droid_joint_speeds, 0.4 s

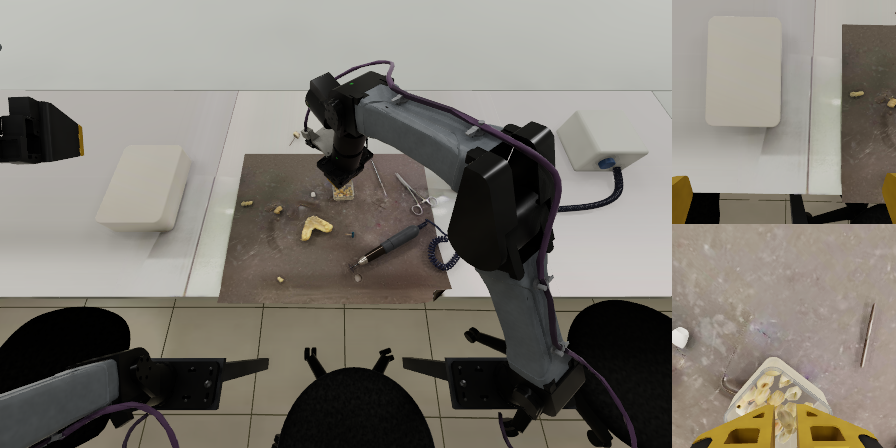R joints 36 140 123 -66 0 -8, 409 -13 41, 11 8 -99, 69 -72 2, 6. L joints 14 77 98 -83 6 11, 274 361 309, 48 1 -88, 3 -100 0, 93. Camera 55 0 555, 42 0 -91, 0 -100 0

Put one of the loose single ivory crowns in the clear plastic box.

[0.00, 0.02, 0.04, -0.04, -0.01, 0.00, 0.73, 0.00, 0.00, 0.00, 0.00, 0.00, 0.00, 0.00]
